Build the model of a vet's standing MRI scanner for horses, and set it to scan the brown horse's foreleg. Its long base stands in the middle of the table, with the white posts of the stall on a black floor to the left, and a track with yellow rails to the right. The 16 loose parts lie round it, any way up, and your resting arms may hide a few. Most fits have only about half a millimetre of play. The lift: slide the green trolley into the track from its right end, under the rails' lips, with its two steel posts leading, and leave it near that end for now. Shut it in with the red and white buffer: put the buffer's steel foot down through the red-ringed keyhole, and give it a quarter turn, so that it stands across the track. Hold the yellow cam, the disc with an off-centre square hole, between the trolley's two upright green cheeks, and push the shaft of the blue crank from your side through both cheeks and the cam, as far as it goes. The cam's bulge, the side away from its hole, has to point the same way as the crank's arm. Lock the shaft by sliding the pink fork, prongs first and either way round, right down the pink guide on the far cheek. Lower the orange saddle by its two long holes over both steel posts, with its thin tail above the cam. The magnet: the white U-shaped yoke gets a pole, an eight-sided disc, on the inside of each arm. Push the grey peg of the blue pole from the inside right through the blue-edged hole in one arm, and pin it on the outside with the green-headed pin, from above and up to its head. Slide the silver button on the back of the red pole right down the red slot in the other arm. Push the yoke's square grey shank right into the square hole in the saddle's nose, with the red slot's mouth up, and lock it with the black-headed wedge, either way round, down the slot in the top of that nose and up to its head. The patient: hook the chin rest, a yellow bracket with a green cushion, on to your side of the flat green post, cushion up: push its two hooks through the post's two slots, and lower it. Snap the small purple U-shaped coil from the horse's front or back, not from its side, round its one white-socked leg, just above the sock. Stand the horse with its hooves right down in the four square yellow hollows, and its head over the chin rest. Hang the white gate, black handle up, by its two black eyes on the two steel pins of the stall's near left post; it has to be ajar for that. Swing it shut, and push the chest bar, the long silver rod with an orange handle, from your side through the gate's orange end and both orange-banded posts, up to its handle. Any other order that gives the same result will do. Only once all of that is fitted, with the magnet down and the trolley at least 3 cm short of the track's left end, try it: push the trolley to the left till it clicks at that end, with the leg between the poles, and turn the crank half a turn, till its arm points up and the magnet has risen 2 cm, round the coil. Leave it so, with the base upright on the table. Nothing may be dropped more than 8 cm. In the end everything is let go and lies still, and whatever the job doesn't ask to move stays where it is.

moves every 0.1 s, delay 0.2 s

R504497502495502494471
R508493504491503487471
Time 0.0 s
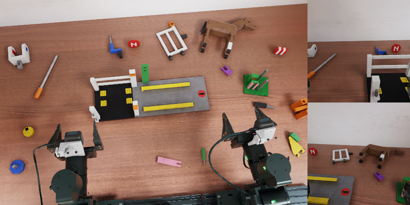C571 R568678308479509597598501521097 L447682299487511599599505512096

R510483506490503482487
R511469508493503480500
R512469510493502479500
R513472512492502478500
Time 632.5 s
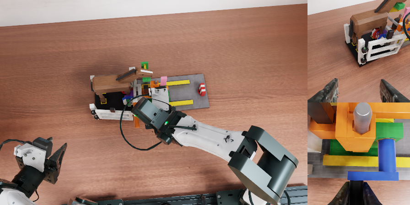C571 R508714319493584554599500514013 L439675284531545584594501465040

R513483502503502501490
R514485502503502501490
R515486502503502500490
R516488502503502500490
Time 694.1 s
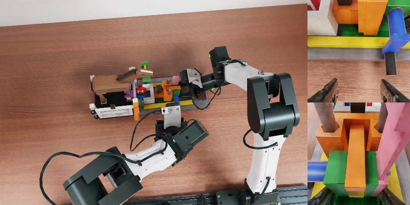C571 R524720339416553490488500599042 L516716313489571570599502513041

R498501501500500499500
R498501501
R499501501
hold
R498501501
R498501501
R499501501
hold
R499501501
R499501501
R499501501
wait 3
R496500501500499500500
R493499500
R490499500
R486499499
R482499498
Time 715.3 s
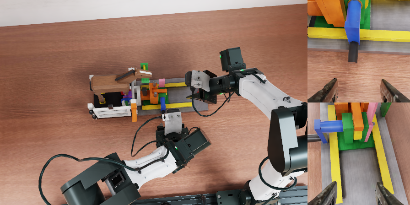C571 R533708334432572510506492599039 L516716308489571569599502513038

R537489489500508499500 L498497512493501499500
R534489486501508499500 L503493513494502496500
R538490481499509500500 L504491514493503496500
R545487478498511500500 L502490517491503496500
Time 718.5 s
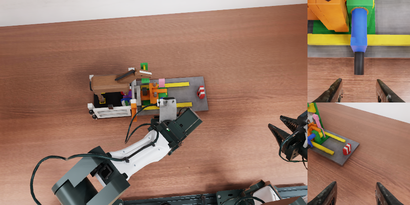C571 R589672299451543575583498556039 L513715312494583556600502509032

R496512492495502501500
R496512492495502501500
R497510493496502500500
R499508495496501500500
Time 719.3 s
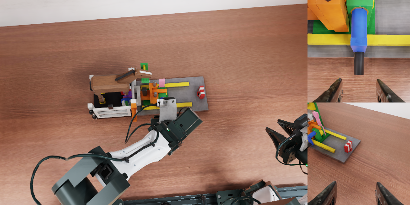C571 R588674297452545575584500554039 L513715312494583556600502509032

hold
hold
hold
L499507505
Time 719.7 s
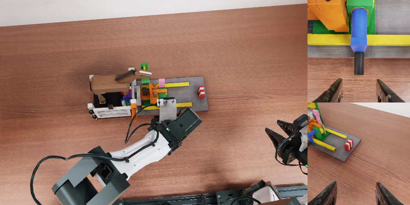C571 R588675296452546575584500554039 L513715312494583556600502509032

L499513510501499501500
L498515507
L497519504498501504500
L497516505499501503500
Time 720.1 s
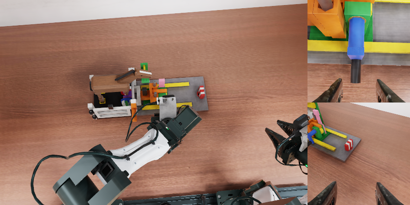C571 R588675297452546575584500555039 L514716315495582557599499510032

L497514505499501503500
L497514503498502503500
L497514503498502503500
L498514503498502503500
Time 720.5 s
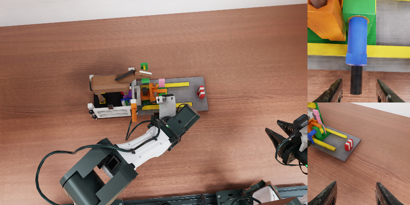C571 R588675297452546575584500555039 L513719317494581558599500511032

L498515502498502503500
L499514502498502502500
L499511500498502502500
L498510498498502502500
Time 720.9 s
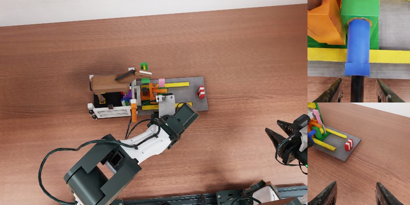C571 R588675297452546575584500555039 L513722319494581558599500511032

L499508497498502502500
L498509497497502502500
L498509496497502502500
L498509496497502502500
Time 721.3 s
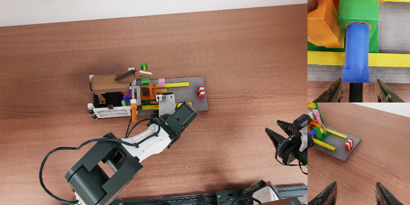C571 R588675297452546575584500555039 L513722320494581559599500511032

L499507496498501502500
L498505497
L499503498499500501488
L499502498499500501488
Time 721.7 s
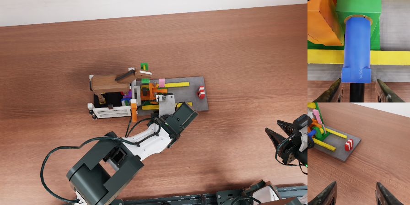C571 R588675297452546575584500555039 L513724319494582557600501510032

L499502498499500501494
L499501498
hold
hold
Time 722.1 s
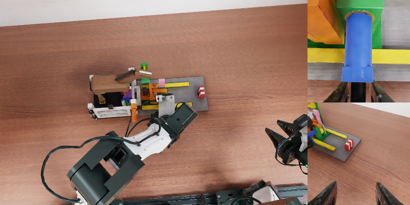C571 R588675297452546575584500554039 L513724319493582557600502510020

L500500499500500500481
L501500500500500500481
L500500500500500500489
L500500500500500500489
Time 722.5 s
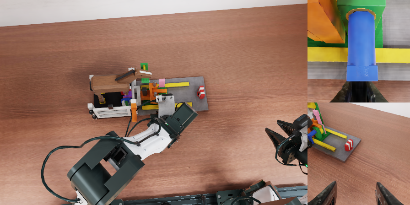C571 R588675297452545575584500554039 L512724319493582556600502510012

L500500500500500500489
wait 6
L496499500
L492499499
L488497499
L484496498
L483493498
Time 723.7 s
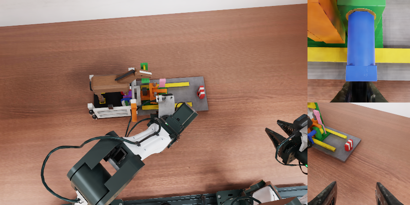C571 R588675297452545575584500554039 L512724319493582556600502509012

L484491498
L485489498
L486486498
L487484498
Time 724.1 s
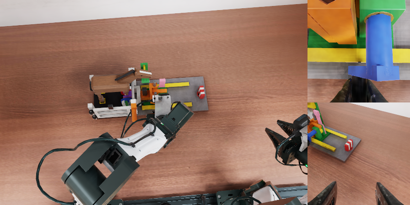C571 R588675297452545575584500554039 L509723319493583556600503509012

L488482498
L491480499
L493479500
L498478499
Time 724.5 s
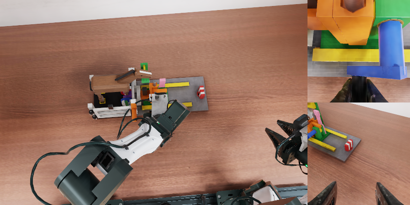C571 R588675297452545575584500554039 L506721318493583555600503509012

L503476499503501498490
L505475500503500498490
L506475501503500498490
L508476502504500497490
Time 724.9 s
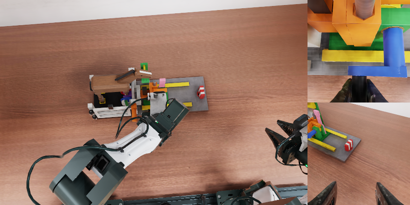C571 R588675297452545575584500554039 L505718318492583554599504510012

L510476502504500497490
L513476502504500496490
L515476502504500495490
L516478501504500495490
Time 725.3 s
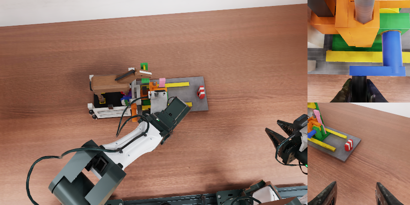C571 R588675297452545575584500554039 L505716318489584554599506510012

L517479501504501494490
L519480501504501494490
L520481501504501494490
L522482501504501493490
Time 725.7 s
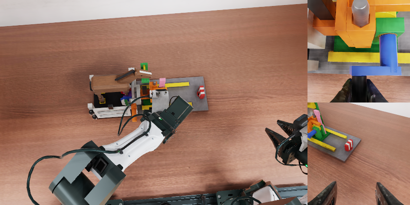C571 R588675297452545575584500554039 L506714318488583554599508510012

L521484501503501494490
L522485501503502494490
L522487501503502494490
L521489501502502494490
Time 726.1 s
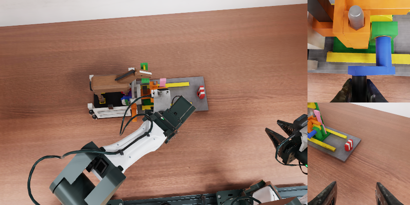C571 R588675297452545575584500554039 L507712318488583554599508511012

L522490501502502494490
L520491501502502494490
L519492501501502494490
L518493501501502495490
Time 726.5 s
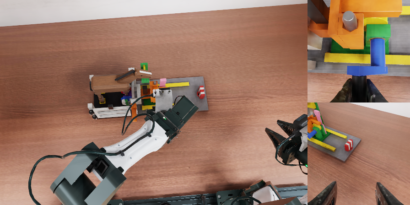C571 R588675297452545575584500554039 L508711318488582555599507511012

L518493501501502494490
L517494501501502494490
L517494501501502494490
L514495501501502495490
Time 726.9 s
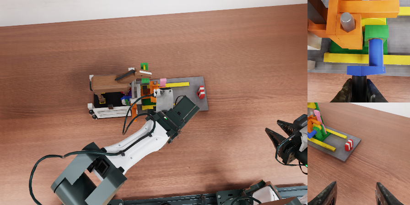C571 R588675297452545575584500554039 L509711318488582555599507511012

L509498500501501497490
hold
hold
hold
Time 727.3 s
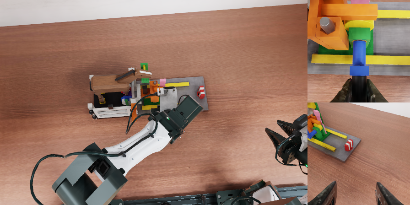C571 R588675297452545575584500554039 L513709319493582556599502510012

hold
L499500500500500501530
L499500500500500501530
L498500500500500501520
